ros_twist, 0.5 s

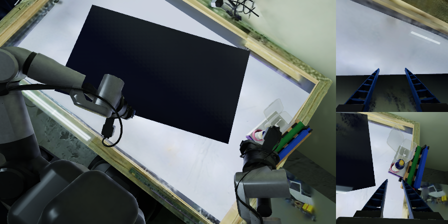R 496 -330 146, 57 -7 -82, 16 -97 19, 39. L 298 176 20, -1 1 -100, -34 94 1, 70. Camera 249 -66 927, 18 9 -98, 60 -80 4

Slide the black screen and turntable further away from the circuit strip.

right_twist: {linear: {x: 0.000, y: -0.059, z: 0.006}, angular: {x: 0.12, y: 0.00, z: -0.25}}
right_gripper: {position: 0.040}
left_twist: {linear: {x: 0.028, y: -0.007, z: -0.001}, angular: {x: 0.00, y: 0.00, z: 0.00}}
left_gripper: {position: 0.070}
